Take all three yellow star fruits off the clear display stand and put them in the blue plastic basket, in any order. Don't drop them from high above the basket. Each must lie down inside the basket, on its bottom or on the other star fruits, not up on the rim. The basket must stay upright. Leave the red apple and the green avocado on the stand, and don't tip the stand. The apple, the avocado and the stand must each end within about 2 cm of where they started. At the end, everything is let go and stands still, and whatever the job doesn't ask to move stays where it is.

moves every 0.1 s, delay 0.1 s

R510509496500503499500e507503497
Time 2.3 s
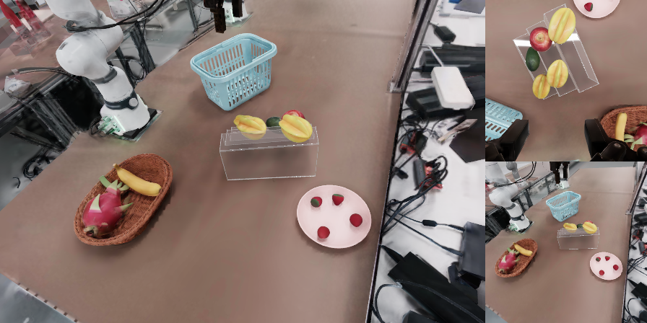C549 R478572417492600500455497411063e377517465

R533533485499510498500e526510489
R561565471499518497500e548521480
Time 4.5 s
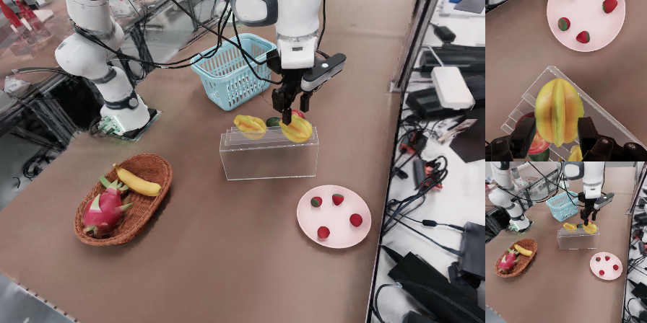C549 R515630396500600501422500437044e410540450

R499510502500500500489
R499509499500500500495
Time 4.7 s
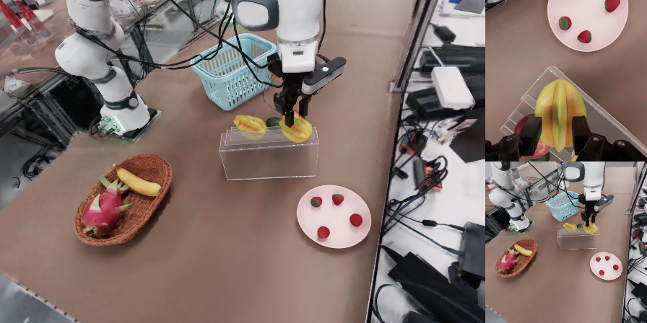C549 R515633397500600501422500437034e410540450

R500504499500500499466
R501501500500499500471
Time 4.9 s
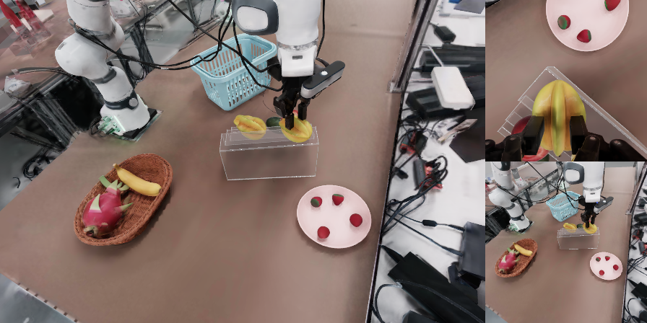C549 R515634396500600501422501438029e410540450

R500500500500499500472
R499500500500500500479
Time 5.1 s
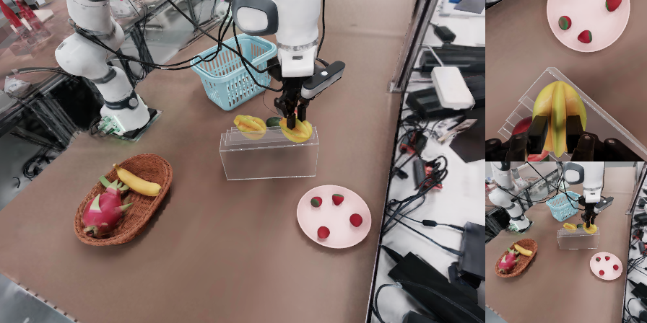C549 R516634396501600501422501437018e410540450

R499500500500500500486
R499500500500500500490
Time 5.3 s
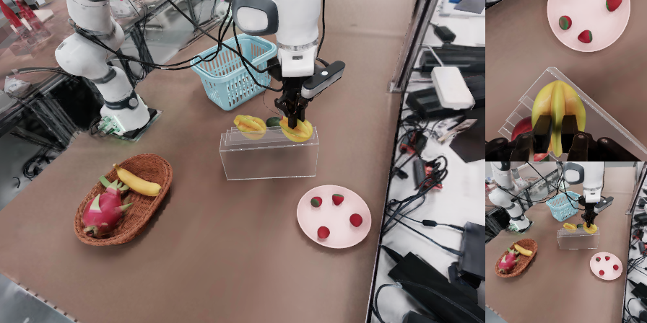C549 R516634396501600501422501437011e410540450

R500489501499500500490
R499478500499500500491
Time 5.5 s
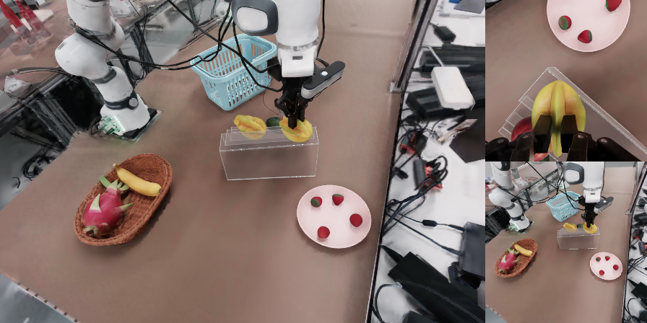C549 R516634396501600501422501437010e410540450

R498457500
R497445500
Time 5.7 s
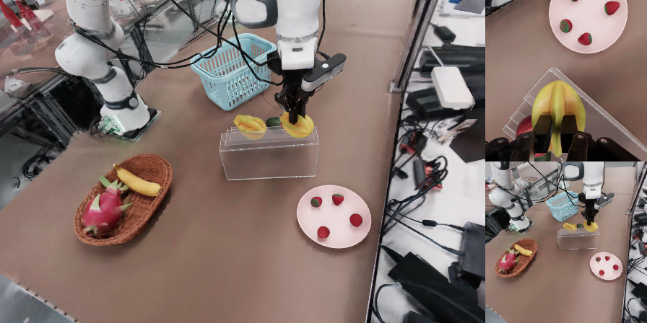C549 R516628396501600500422501437010e409539451

R498464500
R499491500
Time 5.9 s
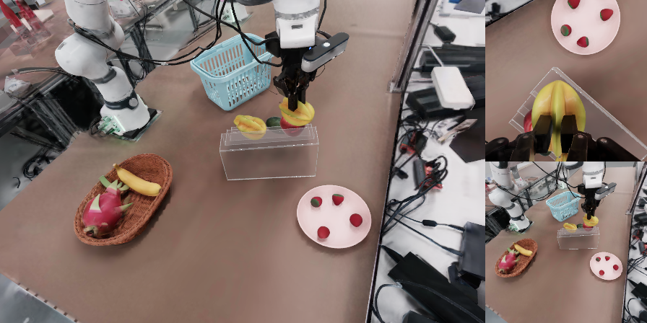C549 R516616397502600500422501437010e408538451

R500510498
R501504498
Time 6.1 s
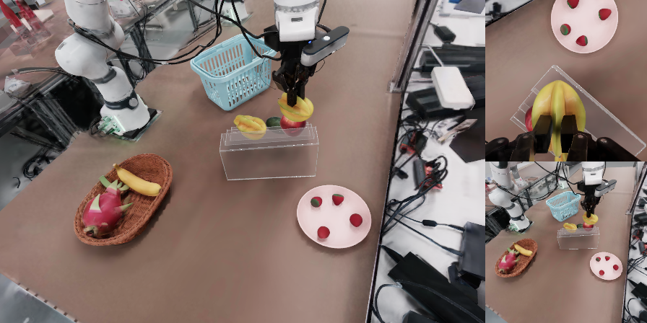C549 R515617397501600500422501437010e408538451

R499496499
R498498500
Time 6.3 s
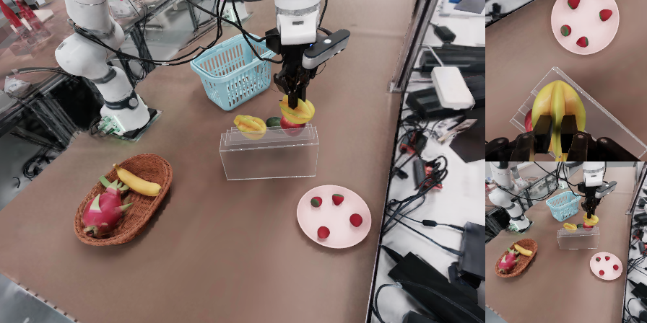C549 R516617396501600500422501437010e408538451

hold
hold
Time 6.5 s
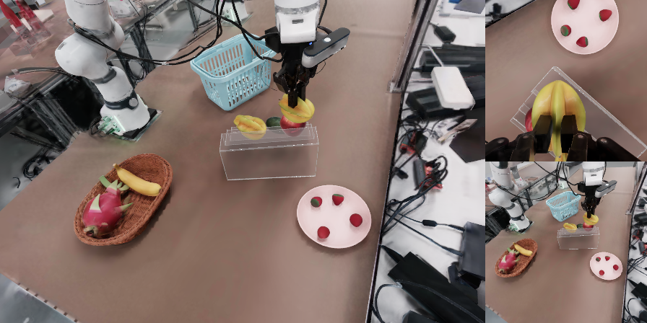C549 R516616397501600500422501437010e408538451

hold
R501499509501497500491e500499503
R506499538503488500491e497493511
R509497579506477499491e492485522
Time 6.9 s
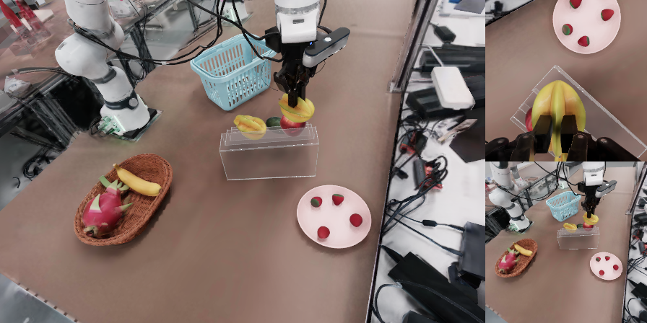C549 R517617402501600502427502431010e408537453

R507496615507469499491e484476532
R496495637509462498491e476472537
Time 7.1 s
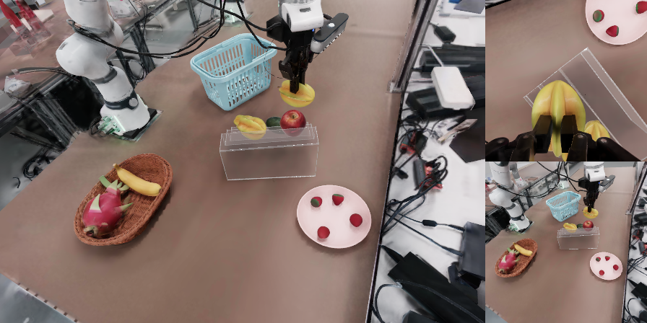C549 R518616419500600506440505420010e406534457

R480498649510457498491e469472537
R462500652510455497491e462472536
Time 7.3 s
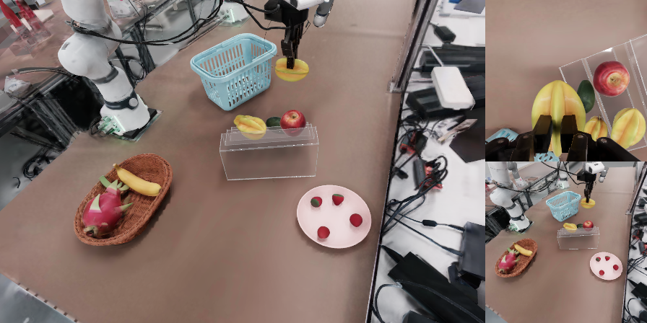C549 R517615450498599513467512406010e401529465

R444502645508454497491e456474532
R432504630507456498491e455478527
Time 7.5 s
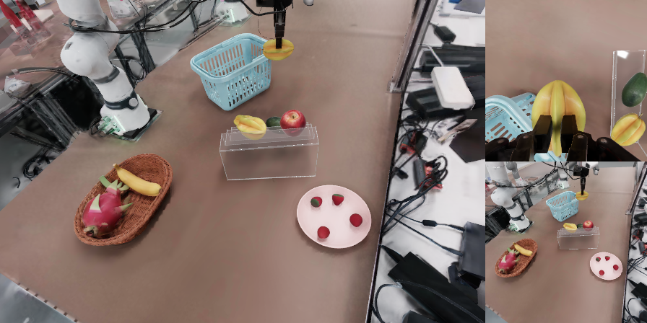C549 R504615490493598519510520403010e391522474

R427507607506461498491e457483520
R433508581506467498491e463488513
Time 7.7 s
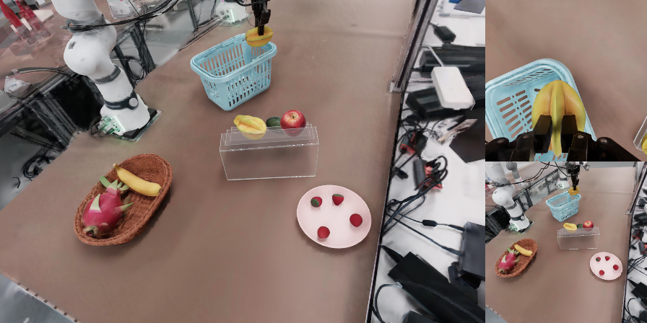C549 R492615509489597520533523408010e384519478

R445508554504476499491e470492507
R467505528502486500491e483496503
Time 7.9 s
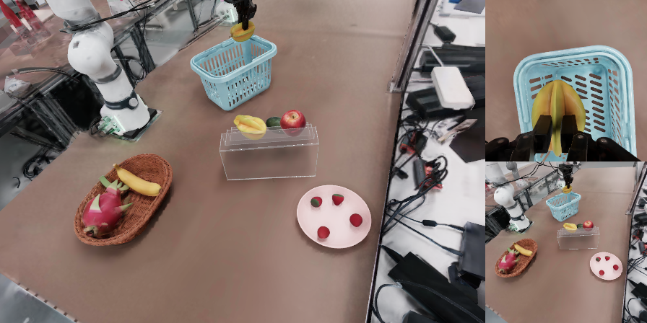C549 R478617525485597521553525419010e377517480

R490502508501495500491e495499501
hold
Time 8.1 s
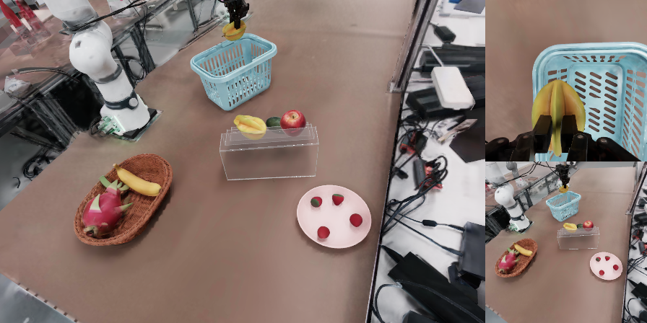C549 R473618530483597520559526424010e374516481

hold
R499500502
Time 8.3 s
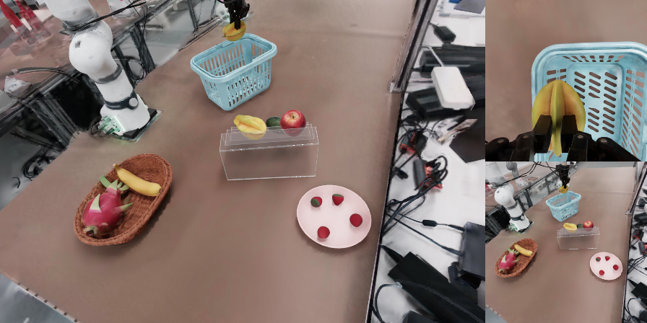C549 R473618529484597520559526424010e374516481

hold
hold
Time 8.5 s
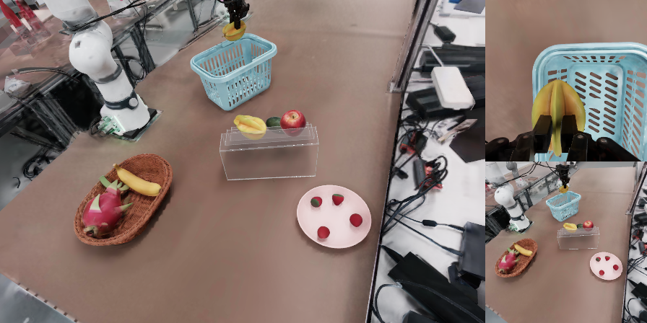C549 R473618529483596520559526424010e374516481

hold
R501515500
R502530500
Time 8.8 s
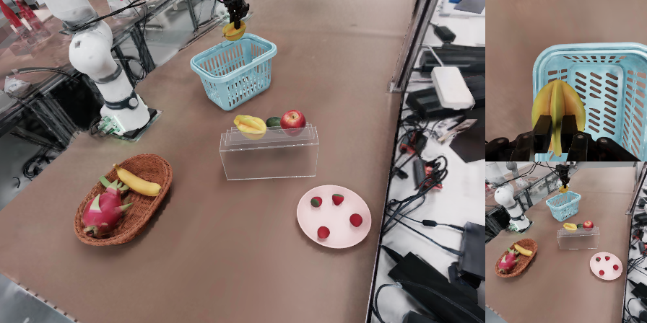C549 R473618530483596521559526424010e374516481

R503541501
R503525502
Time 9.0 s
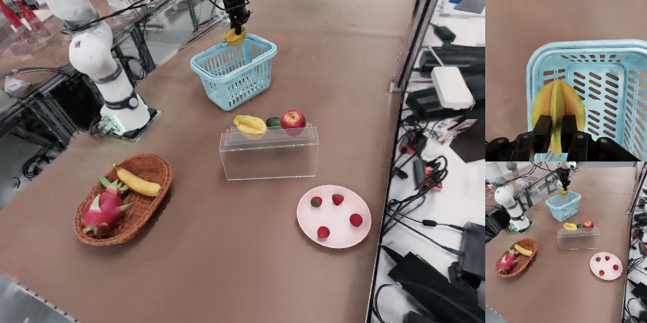C549 R473626529483596520559527424010e377517481

R502520502
R501525501
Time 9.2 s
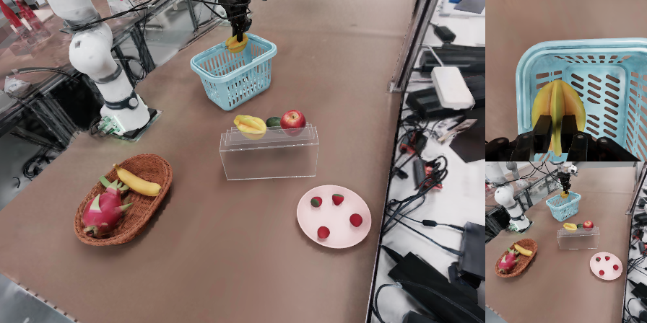C549 R474631530483596521559527424010e379518482

R501539501
R502527501
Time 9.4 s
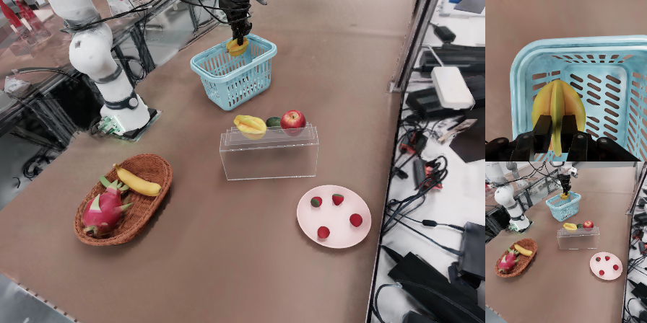C549 R473637530483596520559527424010e381518482

R503521501
R502524501
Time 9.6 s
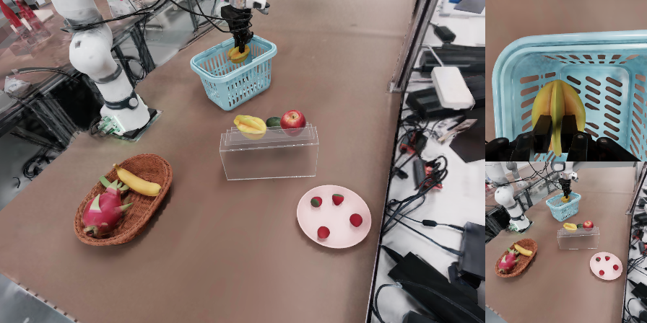C549 R474643530483596521559527424010e385519483

R502538501
R503528502
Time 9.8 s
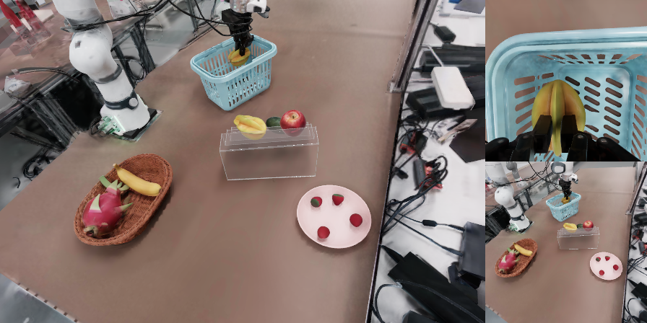C549 R474649530483596520559527424010e387520484

R503522502501501499491
R502524501
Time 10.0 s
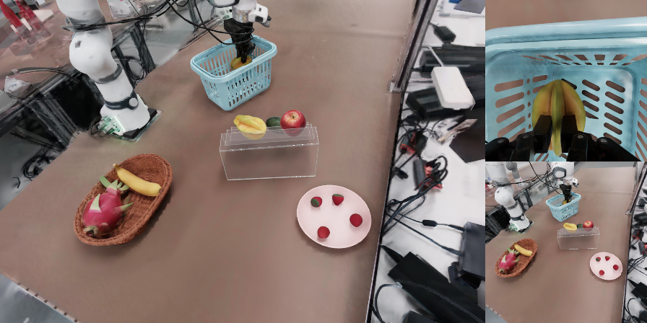C549 R475655530483596521559527424010e391522484

R501538500
R502527501
